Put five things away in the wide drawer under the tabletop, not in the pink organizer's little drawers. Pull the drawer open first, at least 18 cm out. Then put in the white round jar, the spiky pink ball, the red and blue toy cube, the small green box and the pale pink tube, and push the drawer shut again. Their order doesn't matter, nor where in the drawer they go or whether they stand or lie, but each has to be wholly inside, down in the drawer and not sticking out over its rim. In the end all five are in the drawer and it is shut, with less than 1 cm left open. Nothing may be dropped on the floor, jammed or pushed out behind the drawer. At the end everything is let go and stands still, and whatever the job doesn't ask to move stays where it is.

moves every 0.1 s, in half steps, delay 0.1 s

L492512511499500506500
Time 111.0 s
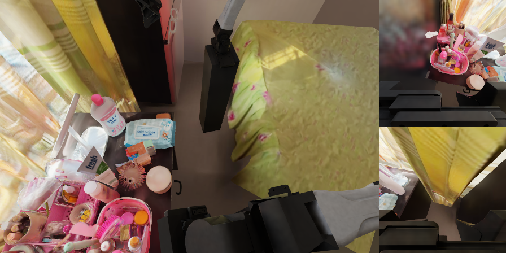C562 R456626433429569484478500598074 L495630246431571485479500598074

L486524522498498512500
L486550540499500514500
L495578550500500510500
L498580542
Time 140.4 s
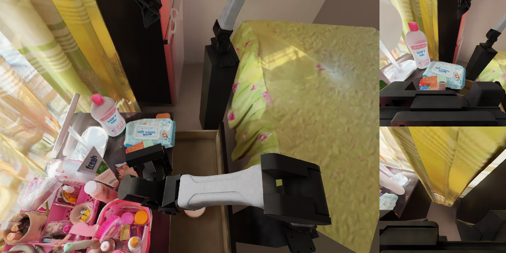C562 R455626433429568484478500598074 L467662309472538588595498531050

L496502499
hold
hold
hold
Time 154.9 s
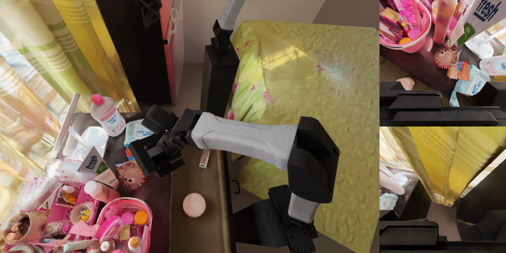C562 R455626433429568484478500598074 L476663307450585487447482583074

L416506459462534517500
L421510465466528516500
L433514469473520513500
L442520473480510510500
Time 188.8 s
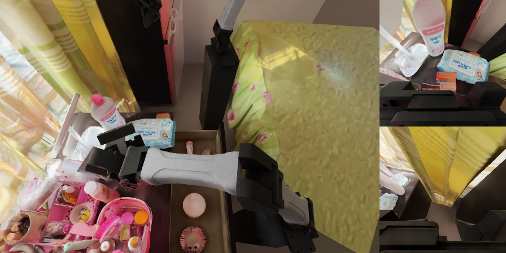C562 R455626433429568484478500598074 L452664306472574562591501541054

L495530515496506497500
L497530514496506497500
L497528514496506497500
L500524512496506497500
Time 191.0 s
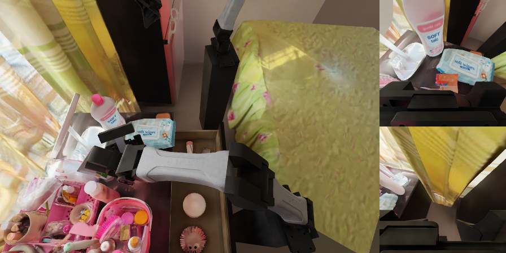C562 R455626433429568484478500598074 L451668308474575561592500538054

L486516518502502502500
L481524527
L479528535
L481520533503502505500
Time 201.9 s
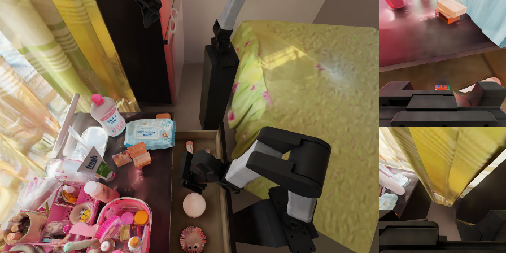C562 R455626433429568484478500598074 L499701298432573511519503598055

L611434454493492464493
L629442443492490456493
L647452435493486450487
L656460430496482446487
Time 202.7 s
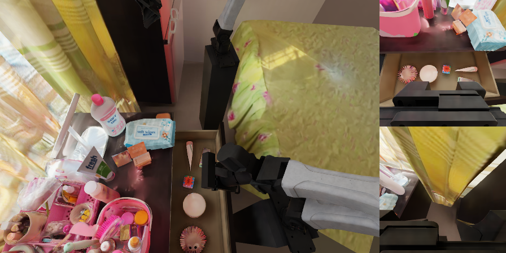C562 R455626433429568484478500598074 L521674290442581507504494600015

L624548501496476479492
L610568499495478485492
L583566492494480489500
L564568494497482495500
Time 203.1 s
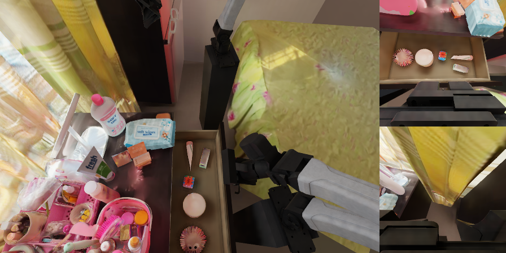C562 R455626433429568484478500598074 L538679295446584507500492600000

L551570502500486498500
L544572506502492500500
L533576510504496501500
L519578516507496503500
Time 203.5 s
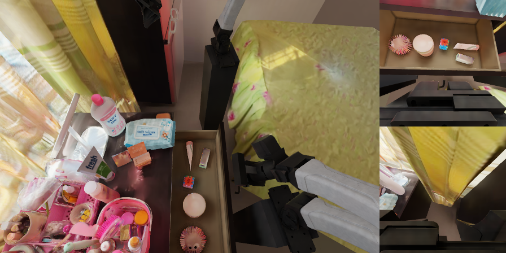C562 R455626433429568484478500598074 L548690295448585504498494600000

L511568516507498503500
L511568508504500503500
L507566503504500503500
L507558495498504500500
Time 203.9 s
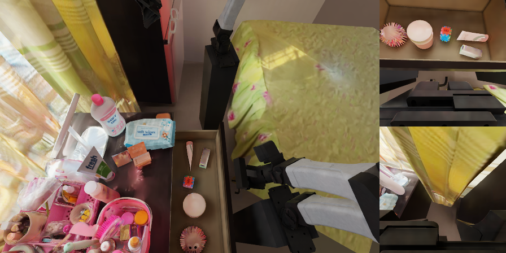C562 R455626433429568484478500598074 L551701294449586502499496600000

L508544489496506499500
L473518503499510504500
L446506506498512508500
L422500501498512512500
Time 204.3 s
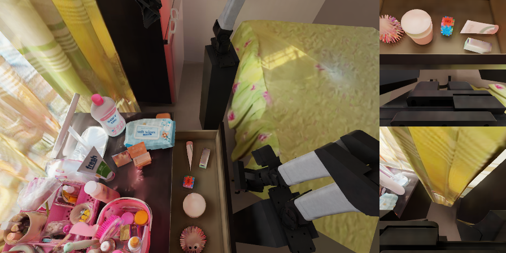C562 R455626433429568484478500598074 L550707293449586501500499600000

L414498504497512514500
L422496505497512514500
L417494508497512516500
L411494507499510518500
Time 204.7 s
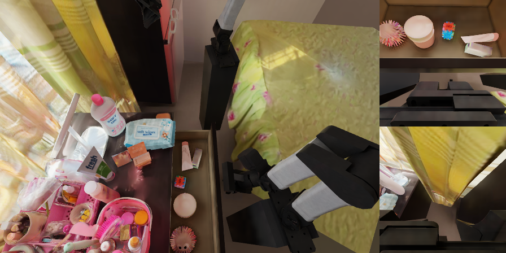C562 R455626433429568484478500598074 L538707292444583501501500600000

L403492508499508518500
L397492507500506520500
L395492506500506520500
L397492505500506520500
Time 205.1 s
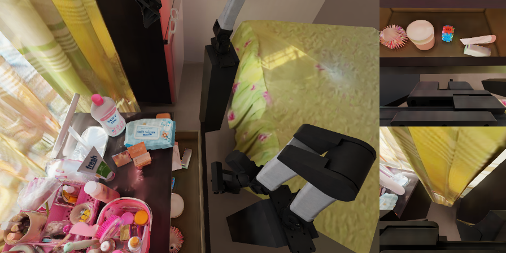C562 R455626433429568484478500598074 L527708292439580500501500600000

L395492504498504520500
L396492502498504520500
L402494502498504520500
L404496502499504518500
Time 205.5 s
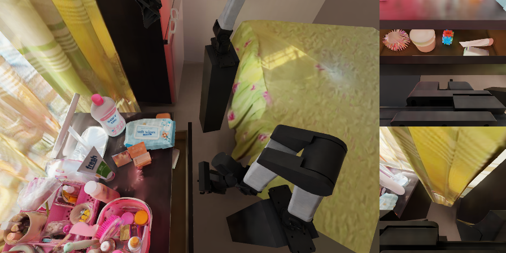C562 R455626433429568484478500598074 L513708292433575500500500600000

L411496499499504516500
L423498499500504512500
L433498499500504508500
L443500499499502506500
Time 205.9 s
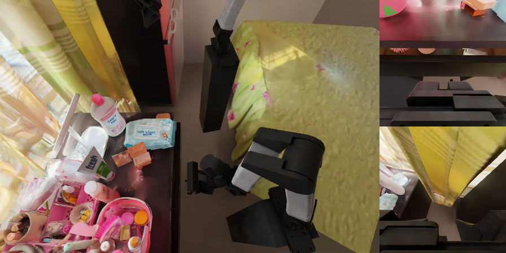C562 R455626433429568484478500598074 L502708292429570499500501600000

L449502500499502506500
L459502500
L465502499
L469502500
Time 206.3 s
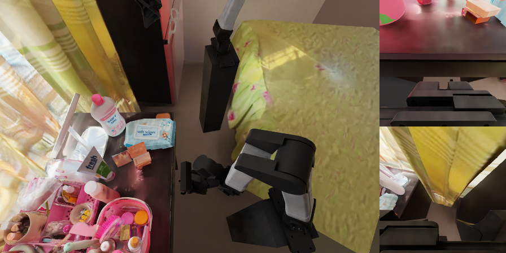C562 R455626433429568484478500598074 L496708292427569499499501600000

L467500500502502502500
L465500499
L465500499502502502500
L469500500
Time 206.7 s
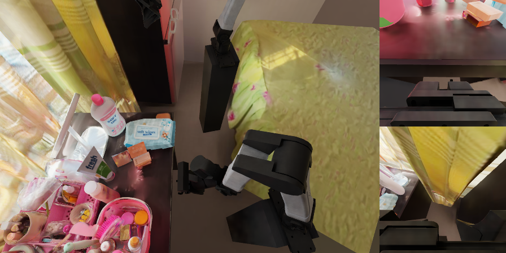C562 R455626433429568484478500598074 L493708292427568499499500600000

L476500499
L482502501
L484502499
L484502499
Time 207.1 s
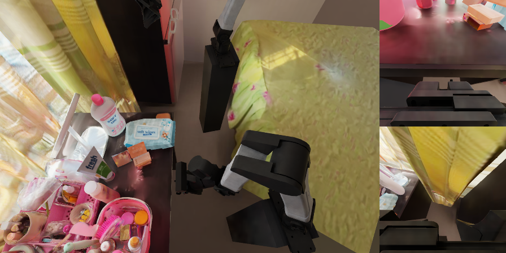C562 R455626433429568484478500598074 L492708292427568499499500600000

L488502500
L487502502
L487500502
L487498502
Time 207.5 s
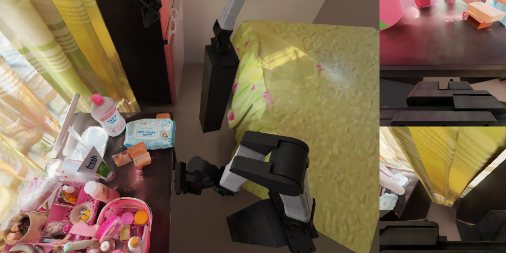C562 R455626433429568484478500598074 L492708291427569499500501600000

L487494502
L487494502
L487494502501498504500
L487494502501498506500
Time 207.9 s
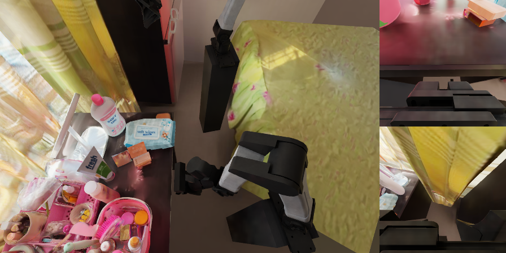C562 R455626433429568484478500598074 L492709291428569500500501600000

L487492502501498506500
L487492502501498506500
L487490502501498506500
L487490502501498506500
L513484498501496504540
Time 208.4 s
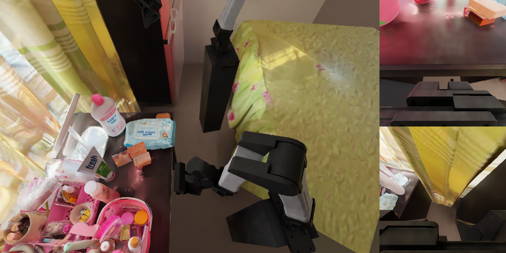C562 R455626433429568484478500598074 L492709291428570500500501600000

L538476495500494502540
L570458487496492497540
L602442479491492492539
L627428475489494486525
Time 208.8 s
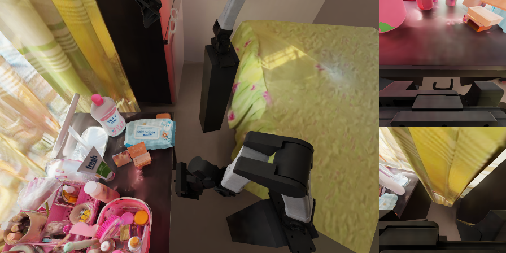C562 R455626433429568484478500598074 L494702291425566499498499600064

L642432470484496477509
L628448470486496477500
L610464470488496479500
L597482474489498482500
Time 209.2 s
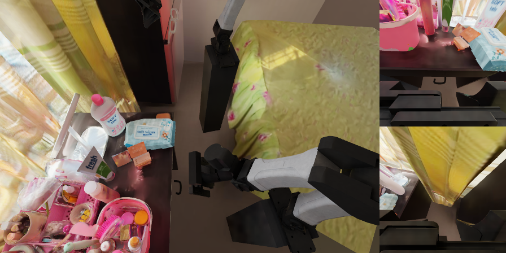C562 R455626433429568484478500598074 L501682294421562502499496600074

L592486477489500484500
L580504475489498482500
L571524471487498481500
L561544467486496479500
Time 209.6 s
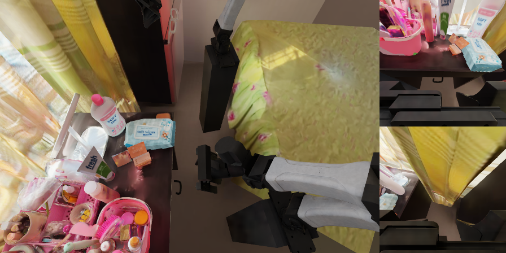C562 R455626433429568484478500598074 L504675295420560504500494600074

L559544471486498479500
L554540474487498481500
L552538475489498484500
L547534478490498486500
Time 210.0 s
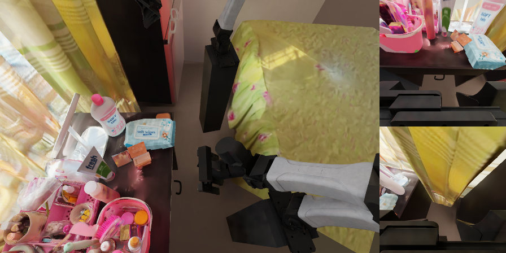C562 R455626433429568484478500598074 L507677294422563502499496600074

L536528480492500488500
L521516486493500493500
L509506494
hold
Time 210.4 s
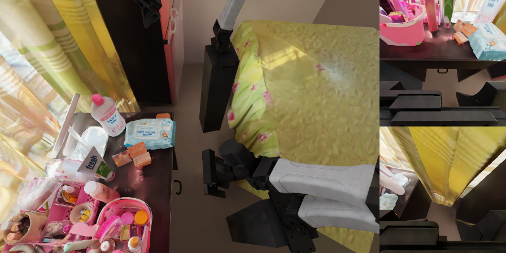C562 R455626433429568484478500598074 L512680291426567498499501600074

hold
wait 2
L480492508500500500493
L462484515498498500493
L436474524496496499487
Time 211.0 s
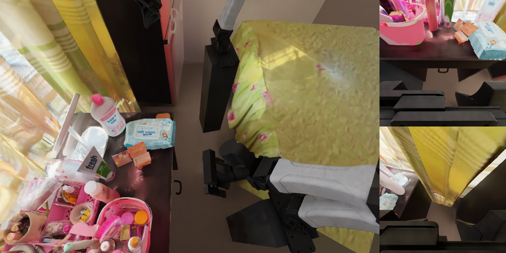C562 R455626433429568484478500598074 L512680291426568498499501600067

L414464534496494501487
L421466528498494502487
L423470520496492501500
L424476514493492497500
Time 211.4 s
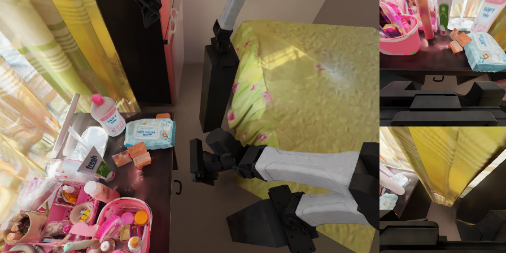C562 R455626433429568484478500598074 L502675297425566497497501600049

L424478514491492496500
L420474515492488498500
L418474513490484498500
L423478510491484496500
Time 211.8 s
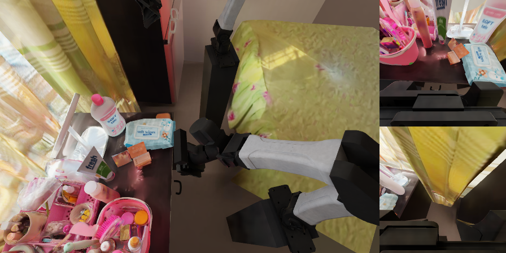C562 R455626433429568484478500598074 L490670302425566493494503600048

L421480507489480496500
L422480505487476495500
L428484503487474495500
L426488504486472497500
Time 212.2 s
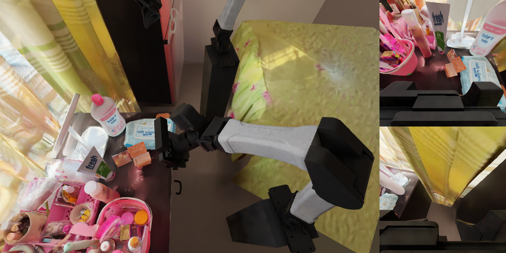C562 R455626433429568484478500598074 L478664306425565485486507599048

L428492504485470495500
L434498506485472495500
L433504510483472495500
L435512512481474492500
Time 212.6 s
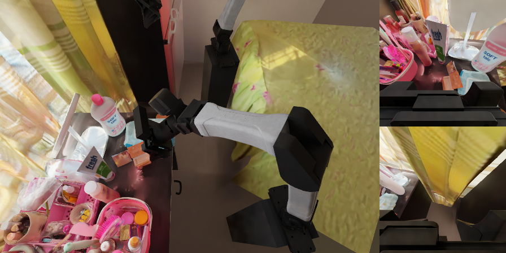C562 R455626433429568484478500598074 L464659310427562471472512595048

L441518511483478491500
L445528512485480491500
L453534509485484491500
L451536513489486494500
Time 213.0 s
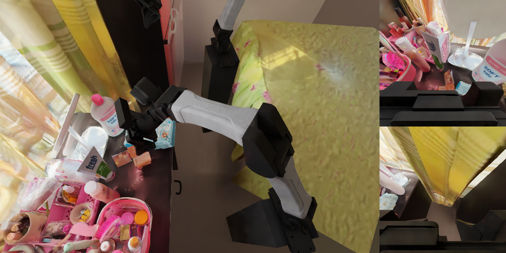C562 R455626433429568484478500598074 L452659315431560461462516591048

L466538508489490492500
L473540501493494493500
L476540495495496495500
L474540495
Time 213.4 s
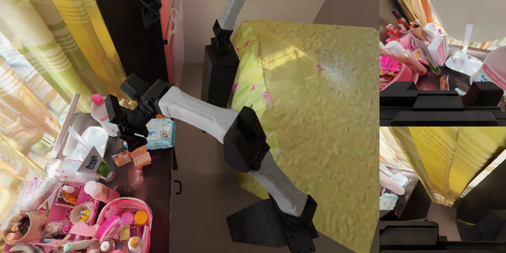C562 R455626433429568484478500598074 L447661317432560457460518590048

L472538499
L474538499498498500500
L474538495
L475536493
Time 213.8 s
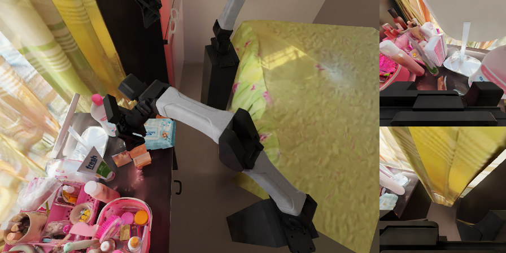C562 R455626433429568484478500598074 L445662318432560457460518590048

L471536494500498500500
L473536491
L480532488
L480530486
